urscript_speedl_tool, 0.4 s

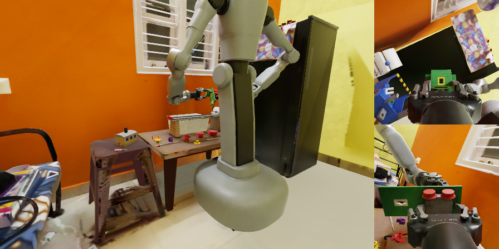R 207 114 1366, -99 10 3, -1 -38 92, 71. L 163 97 1386, 86 -7 51, 15 -91 -38, 48. Camera 450, 0 25 97, 100 -1 0

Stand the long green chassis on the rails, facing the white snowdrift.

speedl(in_tool([0.001, 0.000, -0.035, 0.00, 0.00, 0.00]), a=5) # right
rq_move(74) # right
speedl(in_tool([-0.002, 0.001, 0.001, 0.00, 0.00, 0.00]), a=5) # left
rq_move(247) # left
